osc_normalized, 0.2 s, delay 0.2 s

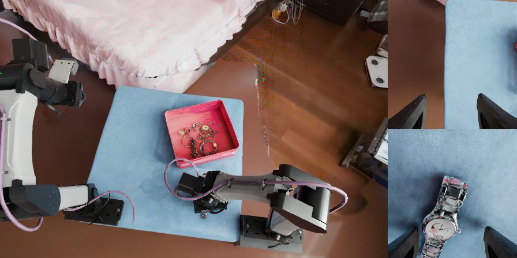R 59 -88 17, -3 -4 -100, 23 -97 3, 56. L 274 360 307, 46 0 -89, 3 -100 2, 45. Camera -104 -30 908, 46 3 -89, 11 -99 2

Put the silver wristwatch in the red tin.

[-0.004, -0.006, -0.003, 0.000, 0.000, 0.000, -0.24, -0.003, 0.000, 0.005, 0.000, 0.000, 0.000, 0.00]
